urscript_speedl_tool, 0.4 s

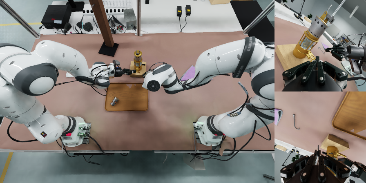R 94 781 475, 3 71 70, -92 29 -25, 9. L -33 795 478, 93 30 22, 36 -64 -67, 0. Camera 935, -1 94 35, 100 1 0

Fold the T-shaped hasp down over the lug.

speedl(in_tool([-0.073, 0.078, -0.001, -0.16, -0.36, 0.18]), a=5) # right
rq_move(255) # right
speedl(in_tool([0.001, 0.002, 0.000, 0.00, 0.00, 0.00]), a=5) # left
rq_move(255) # left
